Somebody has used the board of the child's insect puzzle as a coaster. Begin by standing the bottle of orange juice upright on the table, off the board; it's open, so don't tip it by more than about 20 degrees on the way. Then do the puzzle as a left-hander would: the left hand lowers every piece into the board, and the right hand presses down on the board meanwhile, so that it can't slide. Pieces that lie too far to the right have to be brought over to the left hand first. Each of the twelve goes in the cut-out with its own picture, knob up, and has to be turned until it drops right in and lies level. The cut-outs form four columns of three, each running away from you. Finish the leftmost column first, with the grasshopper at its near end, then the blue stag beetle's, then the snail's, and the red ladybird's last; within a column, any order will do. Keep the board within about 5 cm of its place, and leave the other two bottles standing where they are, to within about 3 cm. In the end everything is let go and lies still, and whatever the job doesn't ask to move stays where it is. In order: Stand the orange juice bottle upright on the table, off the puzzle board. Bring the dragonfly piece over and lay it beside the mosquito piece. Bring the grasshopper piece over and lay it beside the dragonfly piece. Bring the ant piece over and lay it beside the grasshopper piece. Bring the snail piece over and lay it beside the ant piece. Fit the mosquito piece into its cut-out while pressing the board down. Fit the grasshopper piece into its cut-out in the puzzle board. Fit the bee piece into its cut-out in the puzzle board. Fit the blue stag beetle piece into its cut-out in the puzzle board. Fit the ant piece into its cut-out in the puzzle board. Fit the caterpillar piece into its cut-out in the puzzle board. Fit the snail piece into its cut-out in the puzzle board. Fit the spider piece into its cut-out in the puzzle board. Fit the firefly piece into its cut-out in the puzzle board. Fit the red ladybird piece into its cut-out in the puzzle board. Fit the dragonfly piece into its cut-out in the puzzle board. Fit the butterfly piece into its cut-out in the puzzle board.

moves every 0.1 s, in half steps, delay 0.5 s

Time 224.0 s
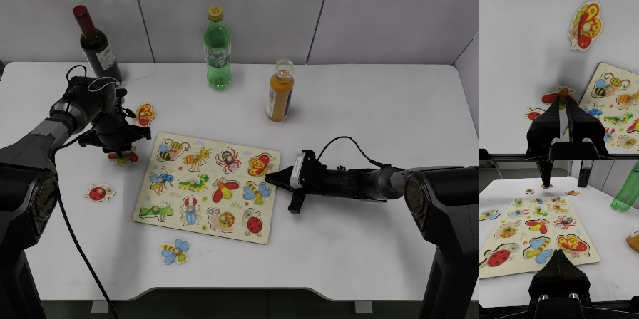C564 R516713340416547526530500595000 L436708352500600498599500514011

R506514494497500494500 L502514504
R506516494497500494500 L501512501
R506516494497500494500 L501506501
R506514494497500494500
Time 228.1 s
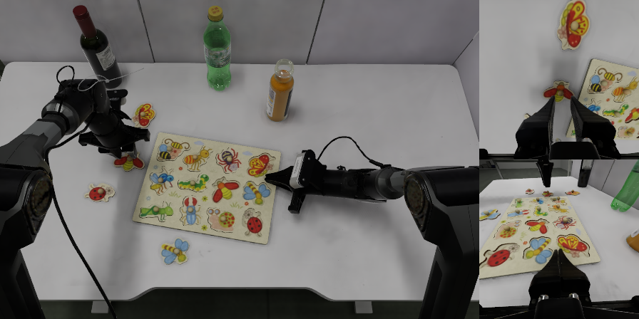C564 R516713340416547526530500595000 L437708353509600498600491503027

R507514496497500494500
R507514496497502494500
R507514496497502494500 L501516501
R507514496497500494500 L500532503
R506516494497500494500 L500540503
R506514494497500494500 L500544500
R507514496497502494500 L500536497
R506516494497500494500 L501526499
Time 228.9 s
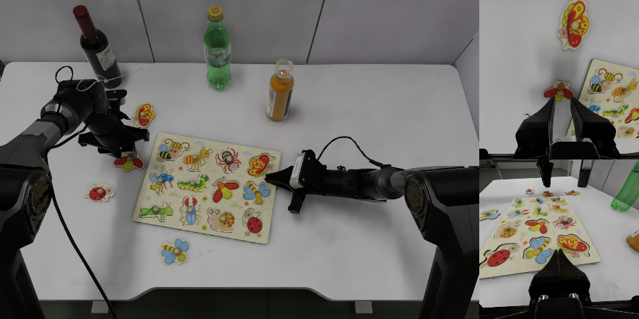C564 R516713340416547526530500595000 L437708353510600498599490504027

R506516494497500494500 L501516499
R506514494497500494500 L501510499
R506514494497500494500 L500508497
R506516494497500494500 L500510497
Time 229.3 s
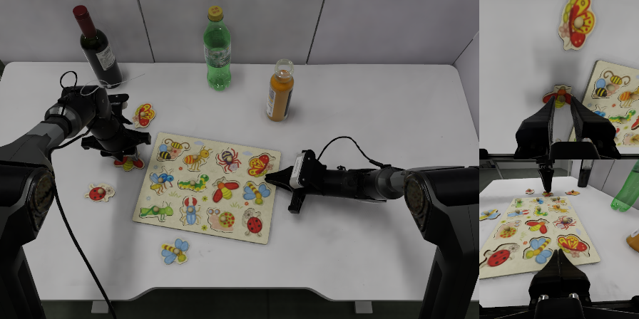C564 R516713340416547526530500595000 L437713353510600499599490504027

R506516494497500494500 L500508497499500499492
R506514494496500493500 L501504499500500500492
R506514494497500494500 L501504499500500500476
R507514496497502494500 L501504499499500501480
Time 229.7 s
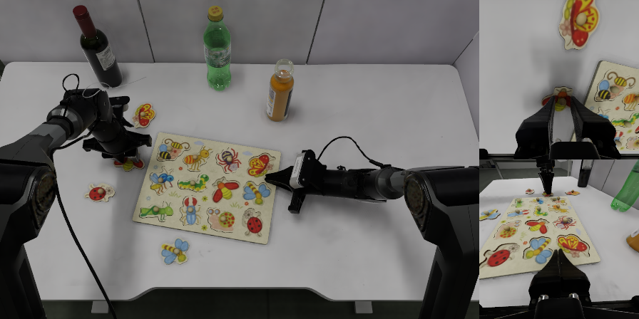C564 R516713340416547526530500595000 L437714353510600500599490504027

R507514496497500494500 L500488497499500501490
R506516494497500494500 L500472497499500501490
R506516494497500494500 L504442496499498501490
R507514496497502494500 L510412496499496501490
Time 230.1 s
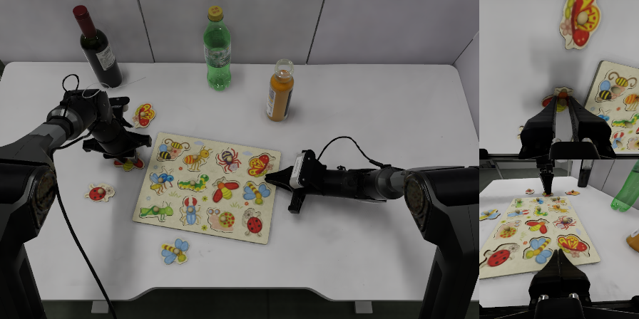C564 R516713340416547526530500595000 L437715353510600500599490504016

R506514494496502493500 L538414489500484503490
R506514494497500494500 L562432481500476503490
R506516494497500494500 L566456480499474504490
R506516494497500494500 L570472476497470506490
R506516494496500493500 L572478474497468506490
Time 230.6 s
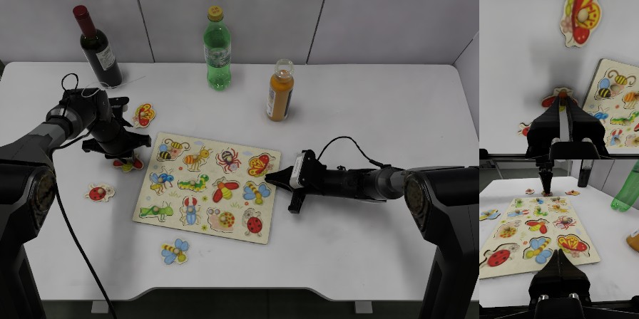C564 R516713340416547526530500595000 L438712352510599498599490505011

R506514494497500494500 L567478476497470506490
R507514496497500494500 L572480474499468507490
R507514496497500494500 L573480473499466507490
R507514496497502494500 L570478478502468507490
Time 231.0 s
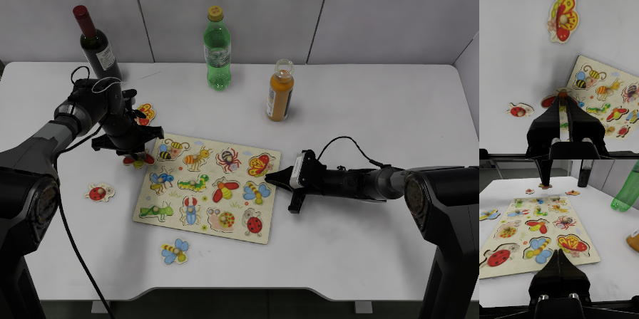C564 R516713340416547526530500595000 L447705350510599497598491517011

R506514494497502494500 L570480478502468507490
R507514496497500494500 L573482478502466507490
R506516494497500494500 L567486479500470506490
R506516494497500494500 L570490476500468506490
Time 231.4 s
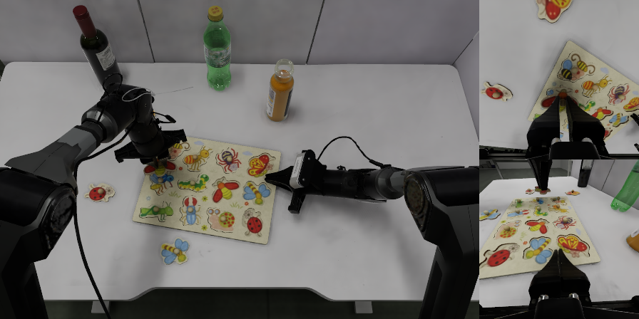C564 R516713340416547526530500595000 L459704345507600495594495534011

R506514494497502494500 L570490476500466508490
R506514494497500494500 L565490479502468507490
R506516494497500494500 L555500483502474507490
R506516494496500493500 L542508488503478506490
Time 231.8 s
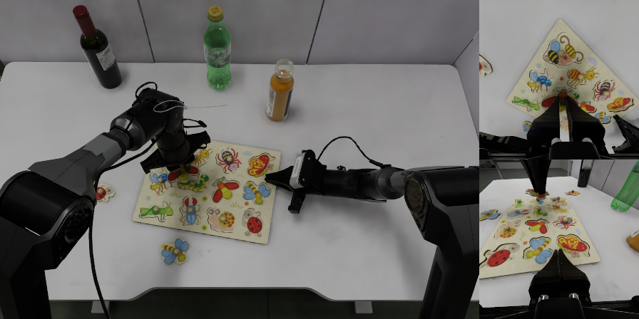C564 R516713340416547526530500595000 L471703341505600496586497550011

R506514494497500494500 L534512491503482506490
R506514494497500494500 L528510494503486506490
R507514496497500494500 L518500501504492504490
R507514496497502494500 L514500505504496501490
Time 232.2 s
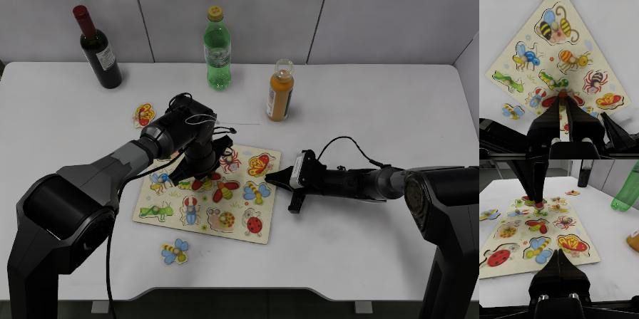C564 R516713340416547526530500595000 L483703336503600496576500564011

R507514496497502494500 L510500507
R507514496497502494500 L512504508
R506516494497500494500 L512504508
R506514494497500494500 L512504508
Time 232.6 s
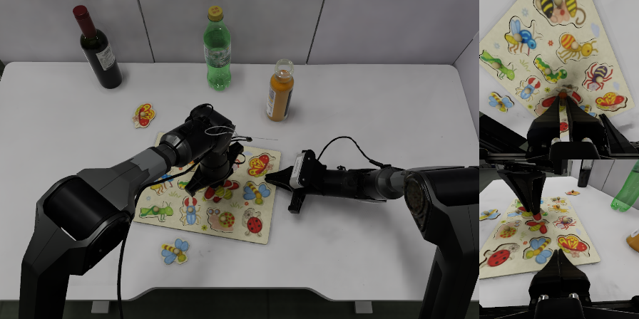C564 R516713340416547526530500595000 L488707334501600495570503572011

R506514494497500494500 L512502508
R506516494497500494500 L512500508
R506514494497500494500 L509496508
R506514494497500494500 L507492507
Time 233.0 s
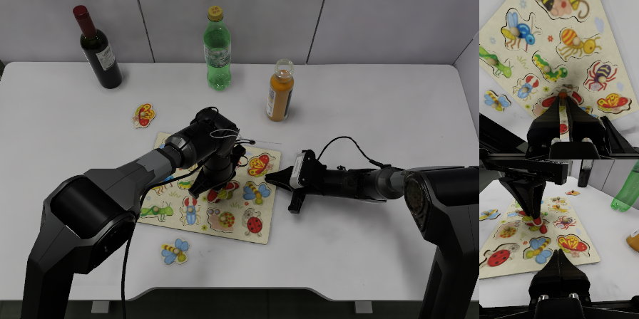C564 R516713340416547526530500595000 L489709333500600494569504572011

R506514494497500494500 L506488508
R507514496497502494500 L506488508
R507514496497502494500 L506488508
R506516494496500493500 L506488508
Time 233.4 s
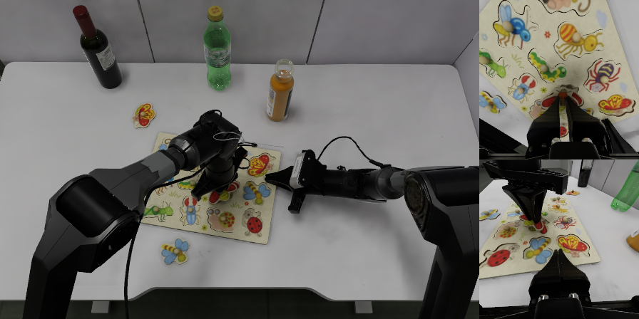C564 R516713340416547526530500595000 L490711333500600494569504572011

R506516494496500493500 L504490507
R506514494497500494500 L502492504
R507514496497500494500 L500494503
R507514496497500494500 L500496503
R507514496497502494500 L501496501
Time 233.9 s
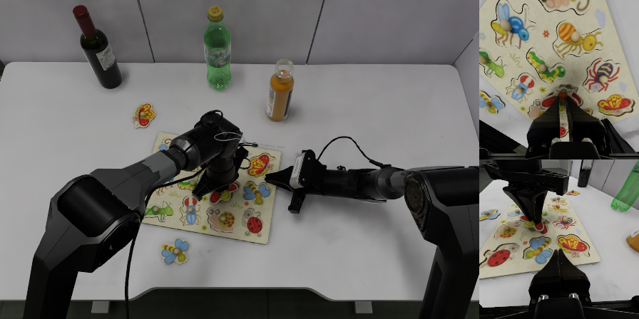C564 R516713340416547526530500595000 L491711333500600495569503573011

R507514496497502494500
R507514496497500494500
R506516494497500494500
R506514494497500494500 L497504500
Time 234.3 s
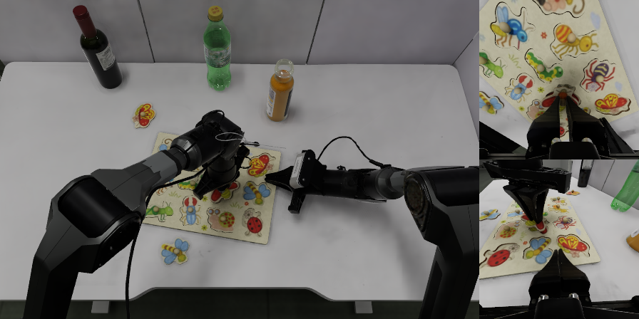C564 R516713340416547526530500595000 L491711334500600497569503572011

R507514496497502494500 L496510499
R506514494497500494500 L494516500499502501490
R506516494497500494500 L491522497
R506516494497500494500 L491520497
R506514494497500494500 L493520499
R506514494497500494500 L491520497
R506516494497500494500 L491518497
R507514496497502494500 L493516499
R506514494497502494500 L494516500
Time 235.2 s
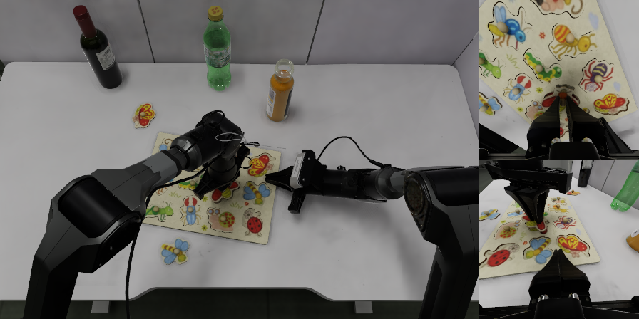C564 R516713340416547526530500595000 L491711335501600497569501572011

R506516494497500494500 L494516500
R506516494497500494500 L496516502
R506514494497500494500 L496516502
R506514494497500494500 L496516502
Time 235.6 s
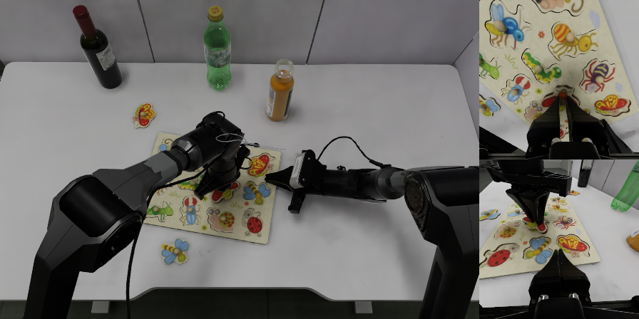C564 R516713340416547526530500595000 L491712334500600497569502572011

R506516494497500494500 L497514503
R506516494496500493500 L499510504
R506514494497500494500 L499506504501502499490
R507514496497502494500 L500502506507502496490
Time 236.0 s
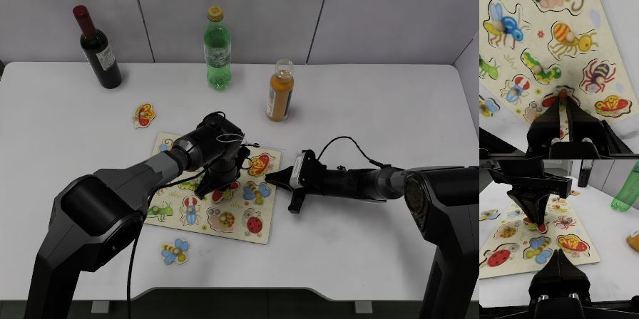C564 R516713340416547526530500595000 L491712335500600497569502572011

R507514496497500494500 L499506504510500493490
R506516494497500494500 L497506503512500490490
R506516494496500493500 L499508501514502488490
R507514496497502494500 L499508501512502490490
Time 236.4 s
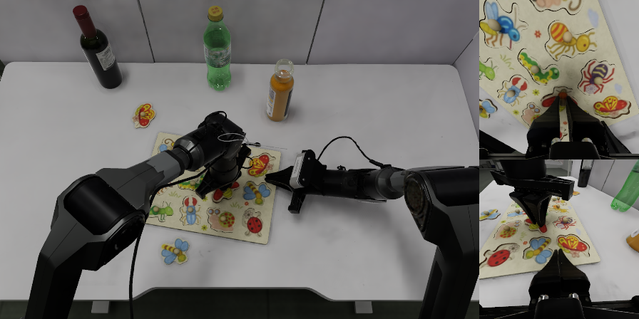C564 R516713340416547526530500595000 L492713335500600497569502572011

R506514494497502494500 L499506501508502494490
R507514496497500494500 L499506501
R506516494496500493500 L499504501
R506516494496500493500 L499504501
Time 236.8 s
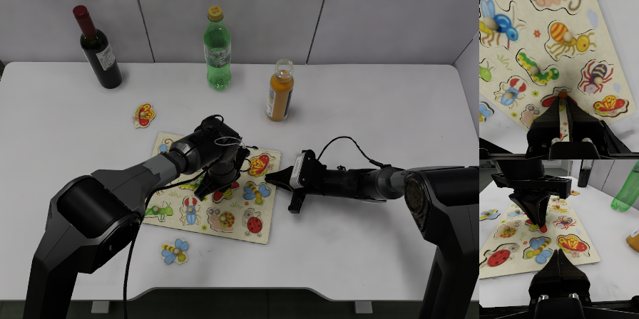C564 R516713340416547526530500595000 L492713335504600502569496572011

R507514496497502494500 L499504501
R507514496497500494500 L499504501
R507514496497500494500 L499504501
R506516494497500494500
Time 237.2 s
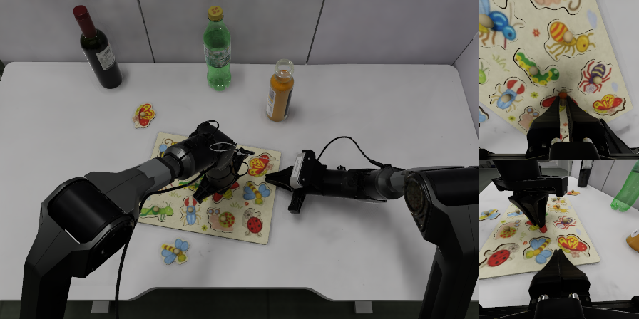C564 R516713340416547526530500595000 L492714335507600506569491572011

R507514496497502494500
R507514496497502494500
R506516494497500494500
R506516494496500493500
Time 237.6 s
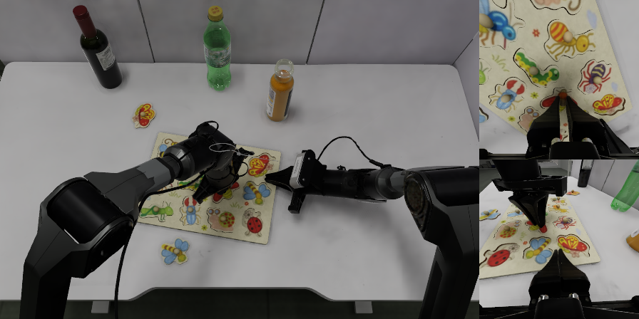C564 R516713340416547526530500595000 L492714335507600506569490572011

R506514494497500494500
R507514496497500494500 L499502501500500500517
R507514496497500494500 L500502500500500500518
R507514496497502494500 L500494500500500500514
R507514496497502494500 L494484492
R507514496497500494500 L493456490
R506516494497500494500 L494428492
R506516494497500494500 L473424494497512506500
R507514496497502494500 L453432494499526507500
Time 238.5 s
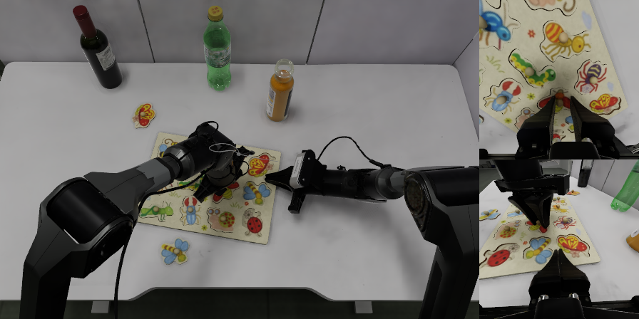C564 R516713340416547526530500595000 L493714337509599508569488571026

R506514494497500494500 L435458493497538511500
R506514494497500494500 L421478491495544514500
R506516494497500494500 L418490488493546516500
R506514494497500494500 L418492488493546516500
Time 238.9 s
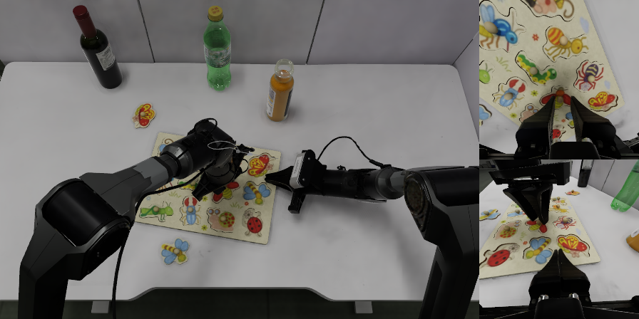C564 R516713340416547526530500595000 L492709336508599508570489570027

R506514494497500494500 L418490488492546514500
R506516494496500493500 L416488489492546514500
R507514496497502494500 L415490488489548514500
R507514496497502494500 L415490488488548513500
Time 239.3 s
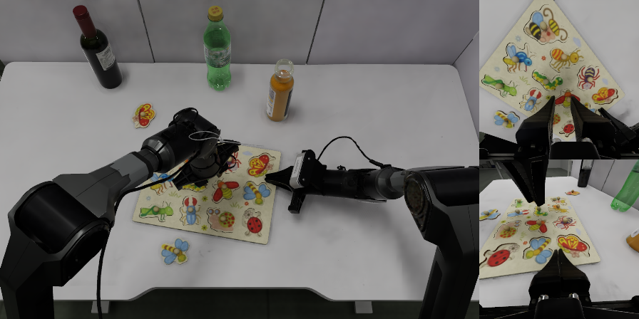C564 R516713340416547526530500595000 L483703337505600507584492554027

R506514494497500494500 L413490487486546512500
R506516494496500493500 L413490487485546510500
R506516494496500493500 L412488488483546509500
R507514496497502494500 L411490487483546506500
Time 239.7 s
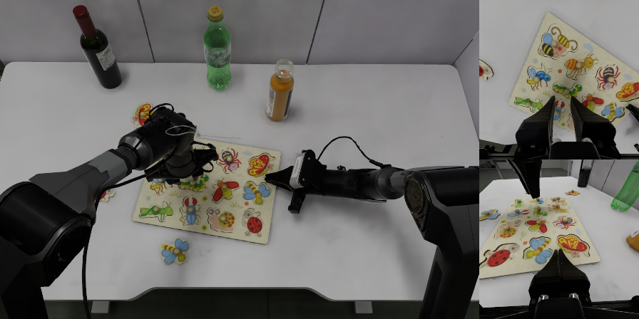C564 R516713340416547526530500595000 L470703336499600504595500530027

R507514496497500494500 L409490485482546505500
R507514496497500494500 L410490484482546505500
R506516494497500494500 L412488485480546503500
R507514496497502494500 L415488485479544502500
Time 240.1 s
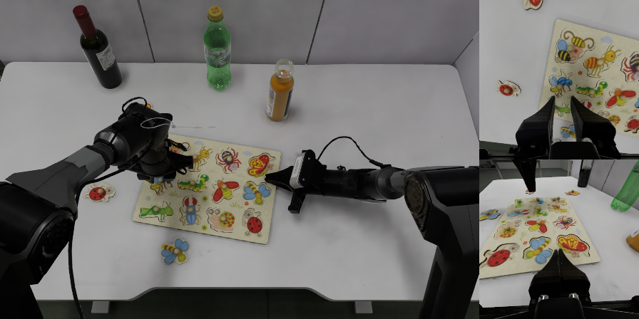C564 R516713340416547526530500595000 L456704336493600499600507503027

R507514496497502494500 L439488486483530500500
R506516494497500494500 L450492486484524499500
R506516494497500494500 L456496488487520499500
R506514494496500493500 L460498490486522498500
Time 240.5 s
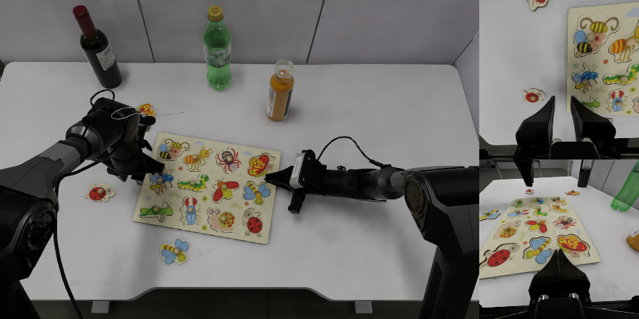C564 R516713340416547526530500595000 L442704335490599493597508476027

R506514494497500494500 L463500490487518499500
R506516494497500494500 L474500489489512497500
R507514496497500494500 L484504490491506497500
R507514496497502494500 L490508490493502499500
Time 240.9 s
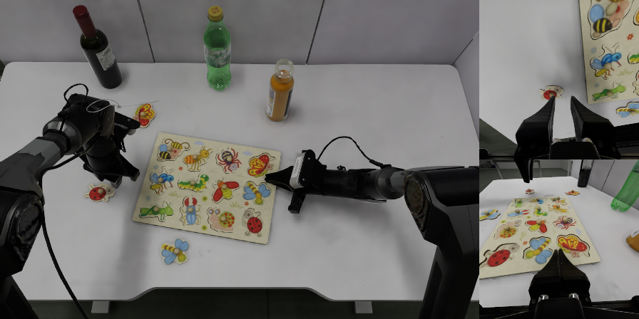C564 R516713340416547526530500595000 L431703334488599488591506458027

R507514496497502494500 L494512492493500499500
R506514494497502494500 L496516493493500499500
R506516494496500493500 L494516492493502499500
R506516494497500494500 L494516492493502499500
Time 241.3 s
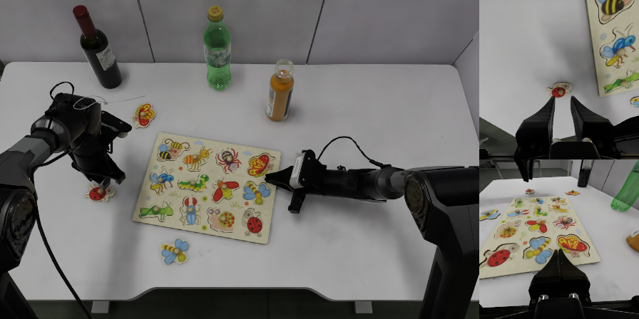C564 R516713340416547526530500595000 L425704334488598486586503448027

R506516494497500494500 L497510492
R506514494497500494500 L500506492
R506514494497500494500 L501502490
R506516494497500494500 L501500490
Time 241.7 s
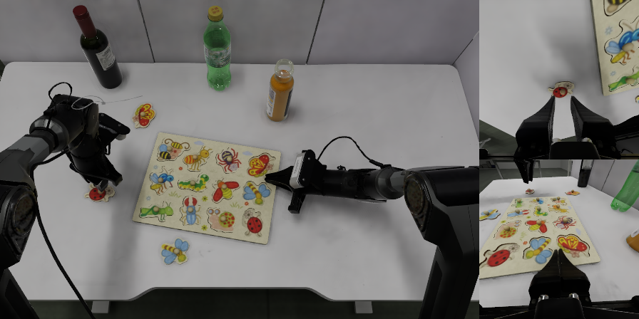C564 R516713340416547526530500595000 L424706334488598484584502447027

R507514496497502494500 L501500490
R506514494497502494500 L500500492
R506516494496500493500 L500500492
R506516494496500493500 L500500492
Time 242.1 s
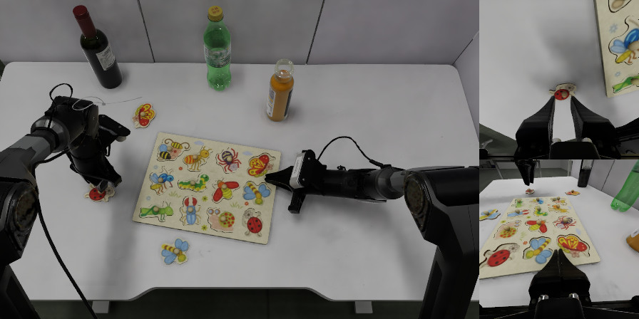C564 R516713340416547526530500595000 L423708334488598484584501445027

R506516494497500494500 L501500493
R507514496497500494500 L501500496
R507514496497500494500
R507514496497502494500
R507514496497502494500
R506514494497500494500
R506516494496500493500 L501514496503498500500
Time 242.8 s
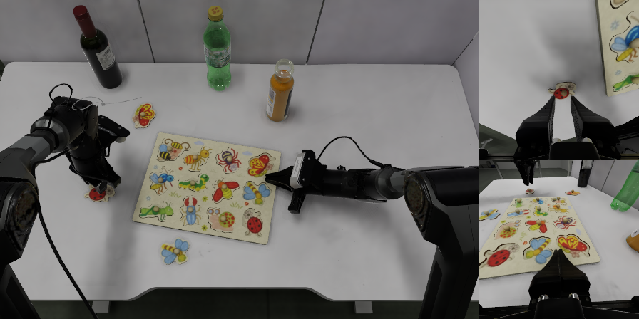C564 R516713340416547526530500595000 L423708333487598482584501445027

R506516494496500493500 L503530491501496499500
R507514496497502494500 L503538494
R507514496497500494500 L501540501
R507514496497500494500 L503530506
R506516494497500494500 L503522506
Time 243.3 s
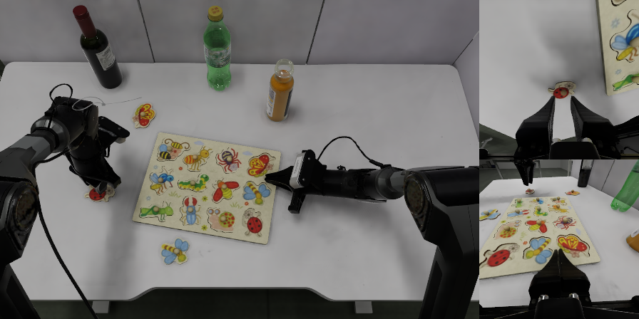C564 R516713340416547526530500595000 L423708333487597481584500445027

R506514494497502494500 L503512506
R507514496497502494500 L503506506
R506516494496500493500 L502506504
R506516494497500494500 L502506504
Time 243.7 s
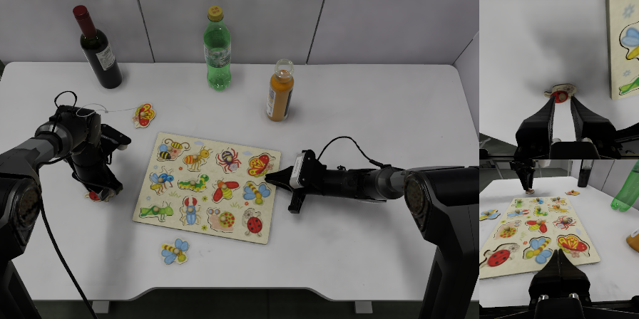C564 R516713340416547526530500595000 L423713331488597480584500446027

R506516494497500494500 L502506504503498500492
R506514494497500494500 L502504504503498500492
R506514494497500494500 L500504503503498500476
R506514494497500494500 L500504503501500501479
R506516494497502494500 L500490500501500501490
R507514496497502494500 L500472500501500501490
